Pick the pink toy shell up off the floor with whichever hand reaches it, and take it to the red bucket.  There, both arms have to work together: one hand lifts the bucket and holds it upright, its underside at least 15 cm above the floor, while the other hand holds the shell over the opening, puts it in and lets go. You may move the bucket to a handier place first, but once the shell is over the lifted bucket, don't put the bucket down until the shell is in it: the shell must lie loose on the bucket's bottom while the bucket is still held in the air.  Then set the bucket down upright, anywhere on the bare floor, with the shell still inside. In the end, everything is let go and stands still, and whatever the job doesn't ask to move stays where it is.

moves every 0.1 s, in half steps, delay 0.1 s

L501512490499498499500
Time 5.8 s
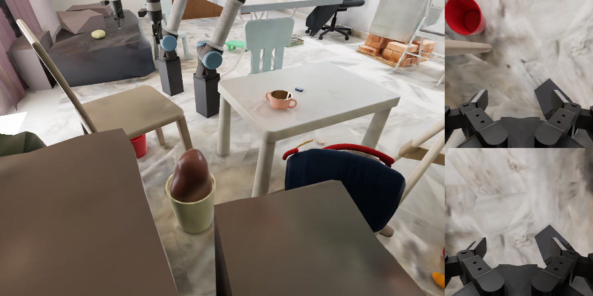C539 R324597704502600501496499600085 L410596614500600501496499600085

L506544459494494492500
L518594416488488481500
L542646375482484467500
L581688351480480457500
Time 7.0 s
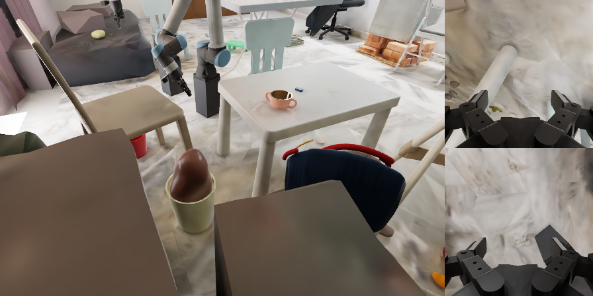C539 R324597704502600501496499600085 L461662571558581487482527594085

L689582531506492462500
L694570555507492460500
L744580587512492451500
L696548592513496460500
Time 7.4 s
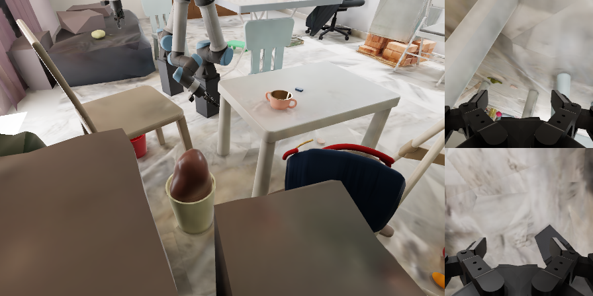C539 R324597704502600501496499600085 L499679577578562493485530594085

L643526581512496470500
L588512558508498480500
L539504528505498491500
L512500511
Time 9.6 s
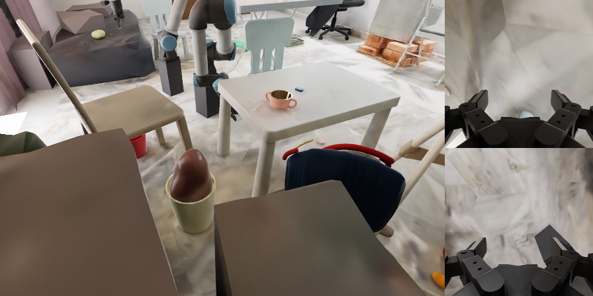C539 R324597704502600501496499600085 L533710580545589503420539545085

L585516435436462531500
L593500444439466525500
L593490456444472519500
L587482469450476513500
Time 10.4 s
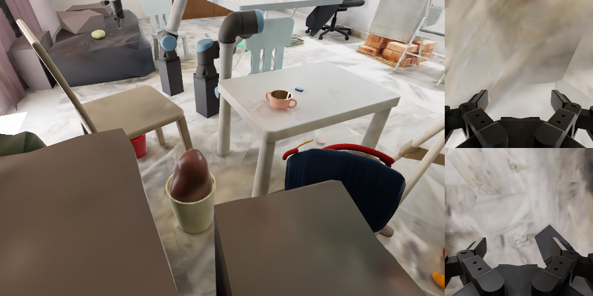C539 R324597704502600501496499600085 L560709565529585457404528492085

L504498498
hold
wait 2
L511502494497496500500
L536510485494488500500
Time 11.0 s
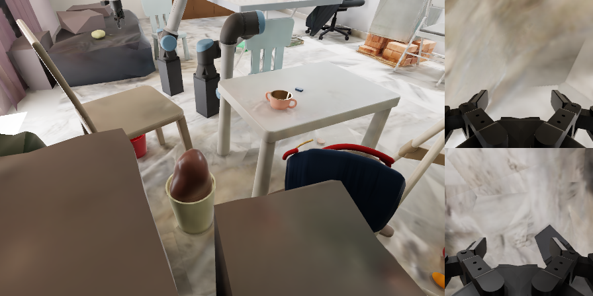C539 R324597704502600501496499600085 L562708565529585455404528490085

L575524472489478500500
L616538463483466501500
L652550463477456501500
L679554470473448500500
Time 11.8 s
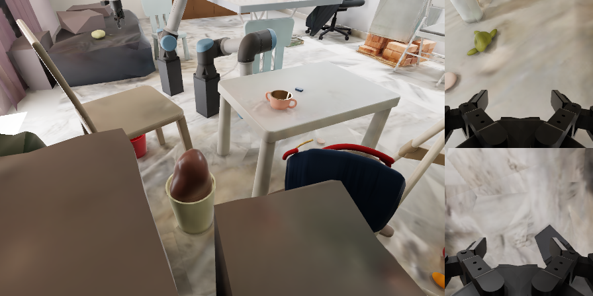C539 R324597704502600501496499600085 L612723558552571453422518440085

L689548558469448498500
L666540565470454497500
L635532566476462497500
L601524556480472498500
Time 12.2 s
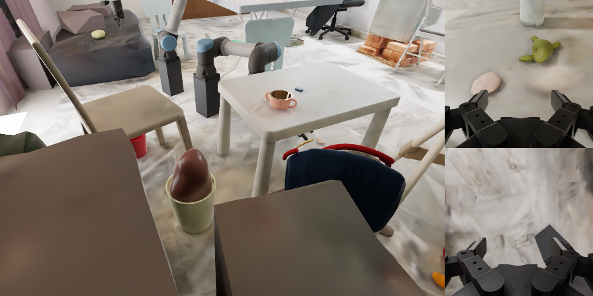C539 R324597704502600501496499600085 L643730566566562458443506418085

L559516539487482499500
L526510519494492500500
L506506505
hold
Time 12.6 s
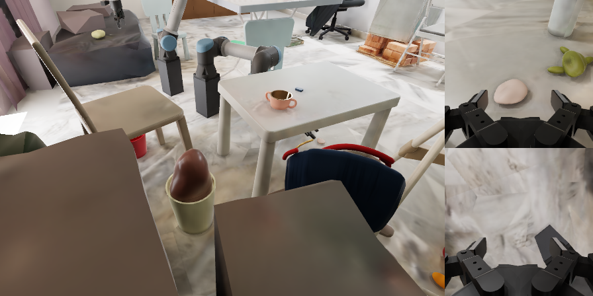C539 R324597704502600501496499600085 L656733573572558462454499411085

hold
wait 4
L514514499501490501500
L544544497503470506500
L568564495506452508500
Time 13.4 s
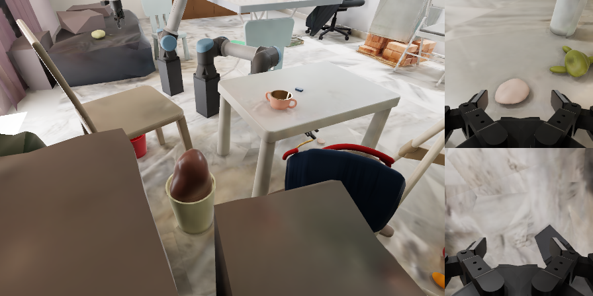C539 R324597704502600501496499600085 L658735574573558465458499409085

L558556494504456507500
L527528495503476503500
L504508496500494500500
L497500494
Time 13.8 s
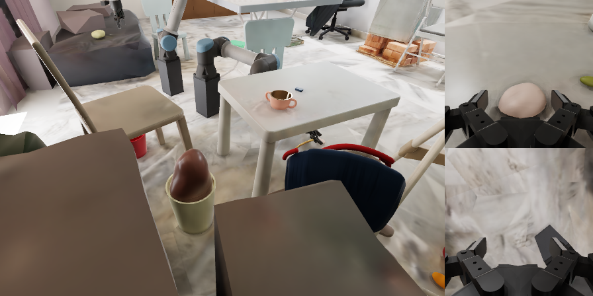C539 R324597704502600501496499600085 L667743574577562483479500402085

L497500494
L497500494
L497500494
L498500496
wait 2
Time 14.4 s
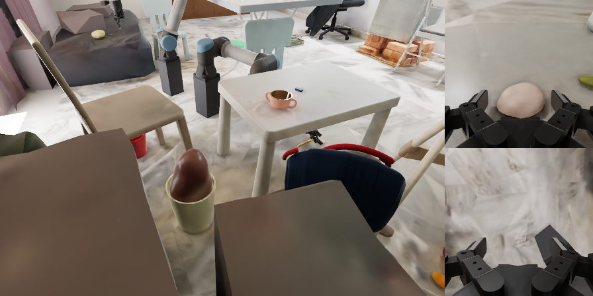C539 R324597704502600501496499600085 L667743573577562483479500402085

hold
L499500499500500500460
L499500499500500500460
L500500500500500500460
L500500500500500500460
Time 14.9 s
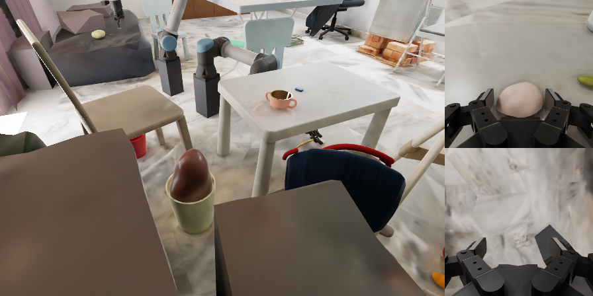C539 R324597704502600501496499600085 L666743573577561483479500402065

L500500500500500500460
L499500501500500500460
L500500503500500500460
hold
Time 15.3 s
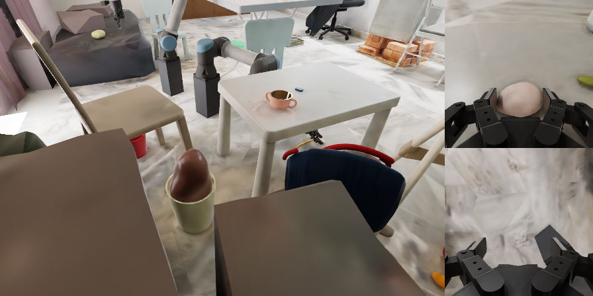C539 R324597704502600501496499600085 L666743573577561483479500402061

hold
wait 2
L497496497499506501490
L493492493497512500490
L484482491494520500490
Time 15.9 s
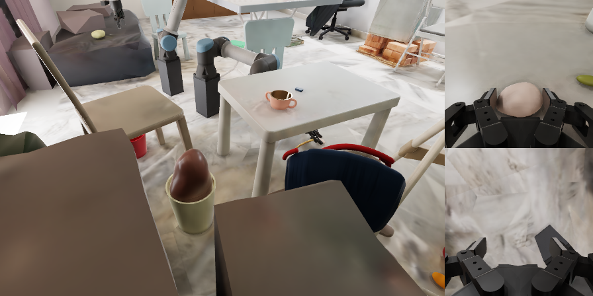C539 R324597704502600501496499600085 L666743573576562481477500403061

L481470488491526497490
L477456490490530496490
L476450488488532495490
L476450491490530493490
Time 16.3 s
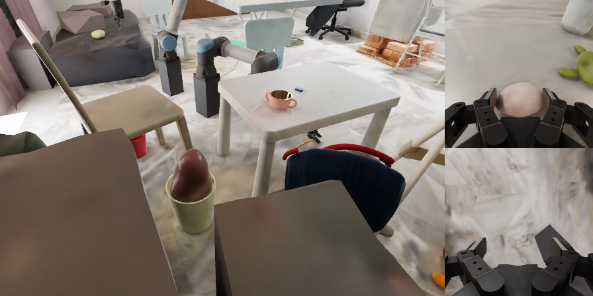C539 R324597704502600501496499600085 L661739571573560466461495408061

L477452492491526492490
L490466496494514495490
L499480499497506497490
L507488498
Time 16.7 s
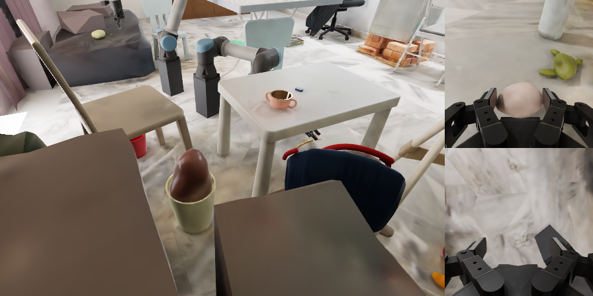C539 R324597704502600501496499600085 L657733570569556454448493415061

L506488500
L506488500
L506490500
L504492498
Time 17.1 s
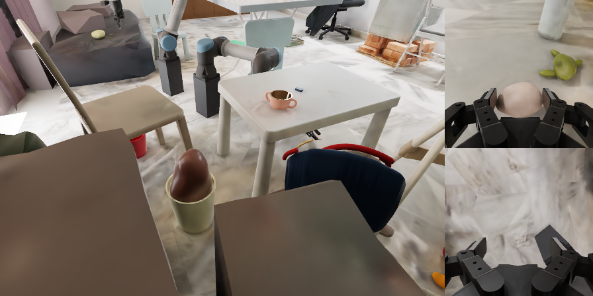C539 R324597704502600501496499600085 L658733570569556453448493415061

L503496500
hold
hold
hold
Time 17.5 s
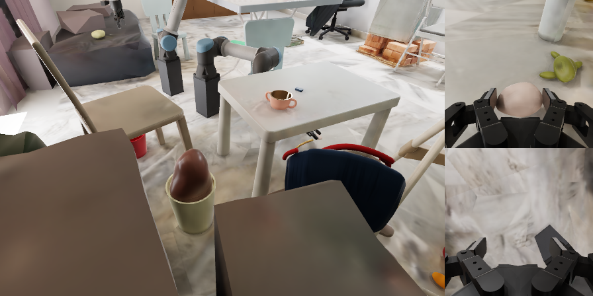C539 R324597704502600501496499600085 L658732570569556453448493415061

hold
L491498495503502500490
L470494483507506501490
L436490465513514501490
L402486450520522502490
L369480441526530502490
L341472442528536502490
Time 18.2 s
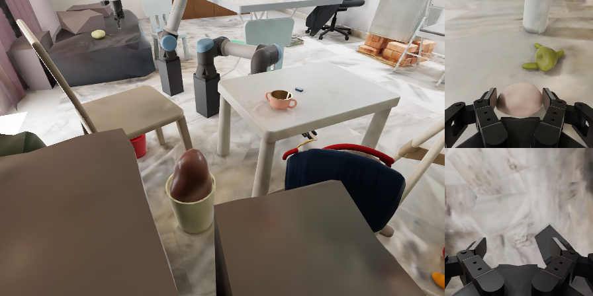C539 R324597704502600501496499600085 L646730564564560452440500420061

L321466451531540502490
L306458464533544500490
L298454482535546500490
L298450500534546499490
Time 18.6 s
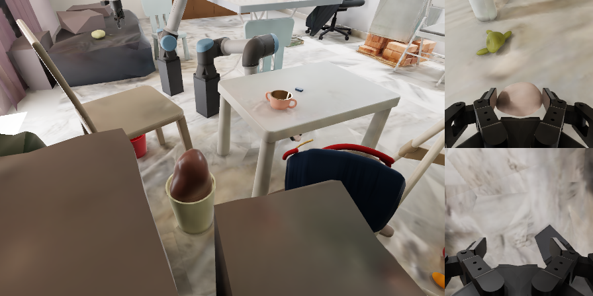C539 R324597704502600501496499600085 L619725557553569451425511435061

L308450518532546497490
L323450532530542498490
L347454541527540498490
L373460543523532496490
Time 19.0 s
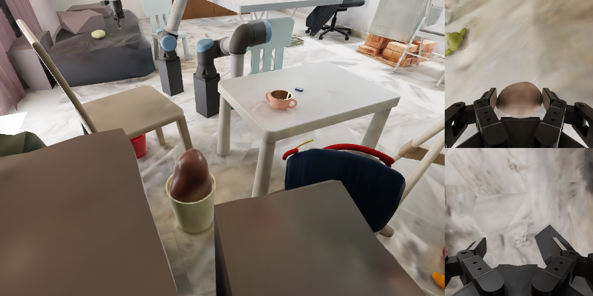C539 R324597704502600501496499600085 L581715560538580453409524466061

L406468536517526497490
L440480523510516498490
L472492509506508500490
L490500502
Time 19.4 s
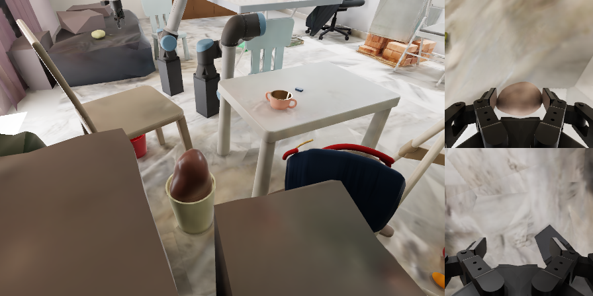C539 R324597704502600501496499600085 L565709566533583456406528481061

L496502499
L496500499
L496500499
L496502499
L497502500
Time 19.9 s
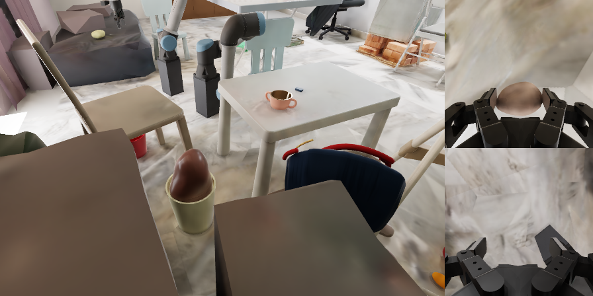C539 R324597704502600501496499600085 L565709566533584456406528482061

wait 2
L497500503
L492500509507494501490
L485496516513486501490
L475488524521480501490
L470480535525476499490
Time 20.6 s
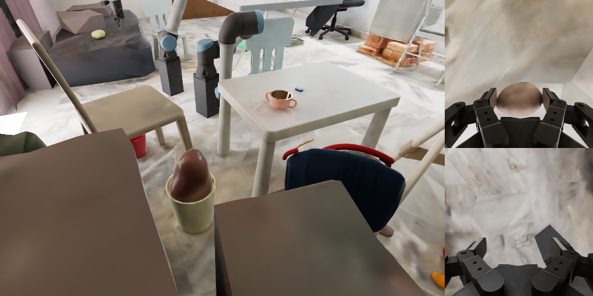C539 R324597704502600501496499600085 L563709567534586461406528480061

L466470545530472495490
L465460558532468489490
L467446568532470480490
L472434575532472472490
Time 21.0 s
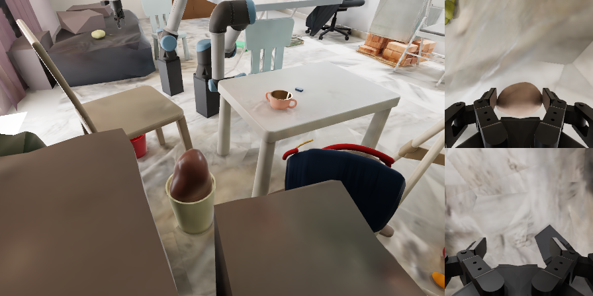C539 R324597704502600501496499600085 L557704577543589487413537469061

L476422576529476466490
L483412571525480461490
L487406567520488458490
L494406557514494456490
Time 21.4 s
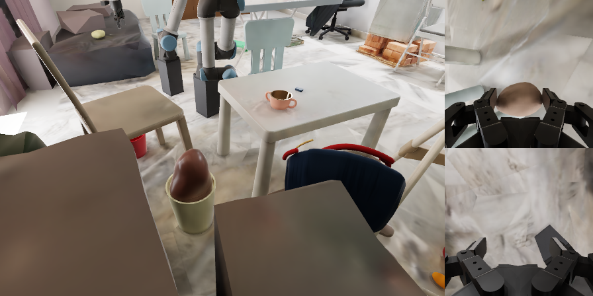C539 R324597704502600501496499600085 L552690590561578509428561466061

L495410547510498457490
L498418534506502462490
L498430526505504469490
L501448517502504477490
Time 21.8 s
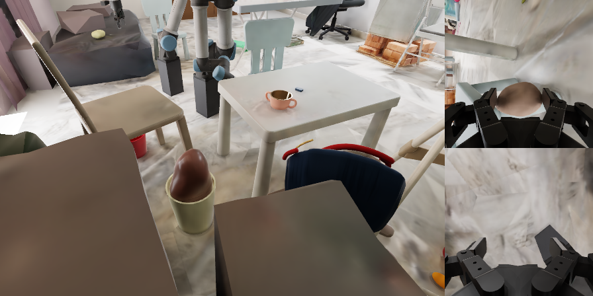C539 R324597704502600501496499600085 L552674599579559515447579470061

L500468508501504484490
L500486503498502493490
L499496501
hold
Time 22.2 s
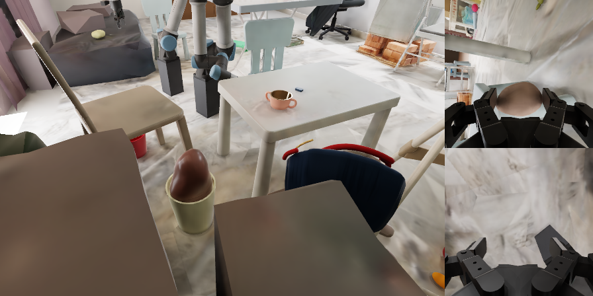C539 R324597704502600501496499600085 L552668600585552513453584471061

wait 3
R494500495
R481500479497494503500
R459498456494488503500
R437500427490478507500
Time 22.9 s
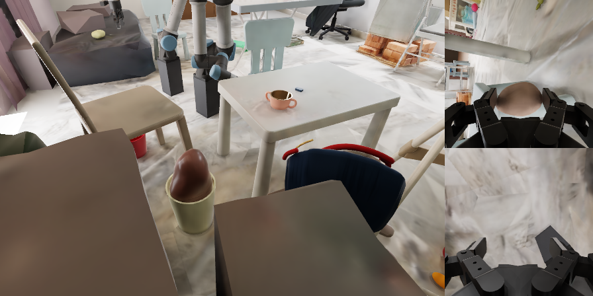C539 R322597702502600500495500600085 L552668600585552513453584471061

R419502400488472508500
R406510372485466510500
R398520345483462512500
R396534318482458513500
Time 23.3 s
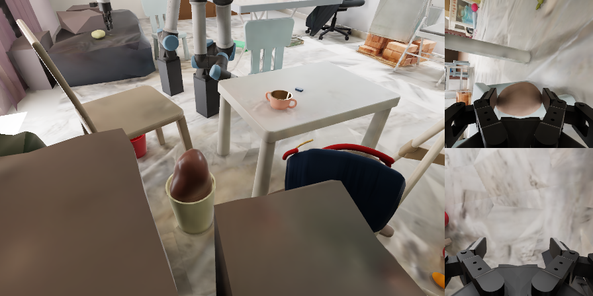C539 R310598687498600494480506598085 L552668600585552513453584471061

R401550293479452513500
R414568272478450515500
R433588255477446516500
R457608241477446516500
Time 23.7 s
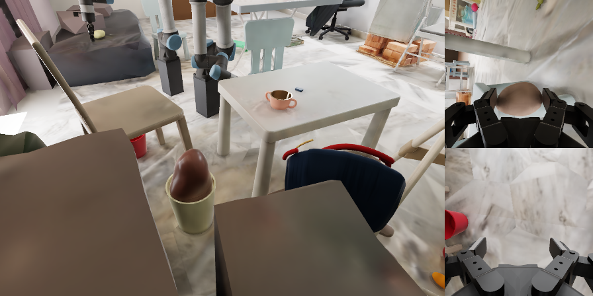C539 R291608647493597478449515585085 L552668600585552513453584471061

R485628237475442515500
R515648238475442515500
R545662249475442515500
R574674262475444515500
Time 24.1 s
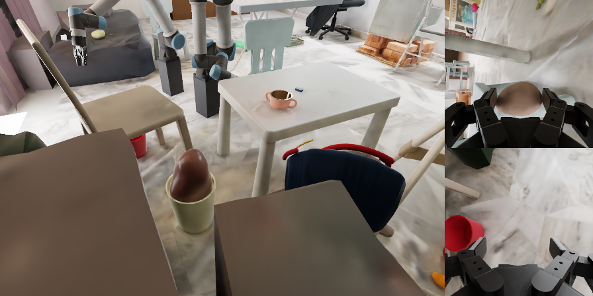C539 R289632600495592462421520559085 L552668600585552513453584471061

R600680287475446515500
R619682313475450515500
R630676342476452514500
R637666371478456512500
